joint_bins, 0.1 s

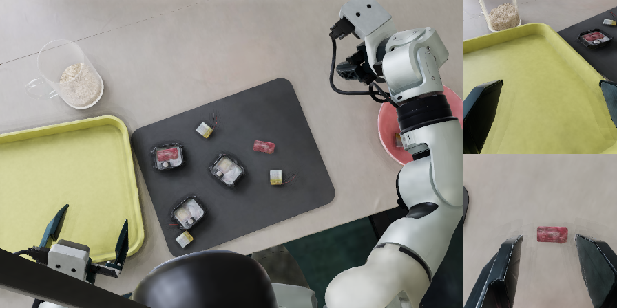R joints -55 -54 27 34 15 59 57, 344 -267 36, 31 27 -91, 42 -90 -12, 42. L joints 34 21 7 -35 -12 7 -28, 198 153 40, 85 -42 -31, -45 -89 -5, 82. Camera 78 -18 946, 18 -4 -98, -23 -97 0

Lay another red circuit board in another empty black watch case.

128 128 128 129 128 127 128 134 128 128 128 128 128 128 128 255
